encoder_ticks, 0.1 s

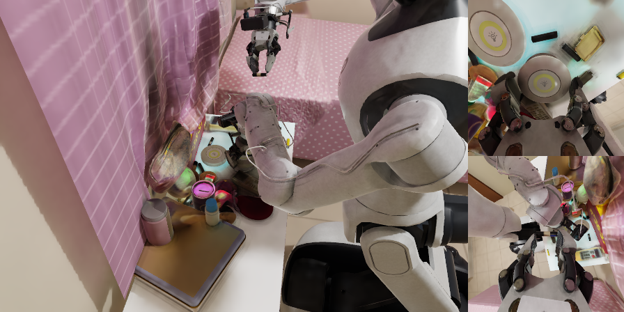R joints 33 -16 -25 -108 25 -46 57, 347 -177 337, -6 77 -64, 95 -15 -27, 39. L joints 38 -95 -18 -68 48 19 -73, 377 -119 33, 17 -19 -97, -72 -70 1, 95. Camera 174 754 936, 19 -68 -71, -97 -26 -1
2423,1870,1769,814,2336,1525,2696,39,2475,963,1842,1275,2598,2263,1223,95

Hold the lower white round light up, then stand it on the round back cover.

2423,1870,1769,814,2336,1525,2696,26,2501,1038,1796,1125,2582,2316,1228,59
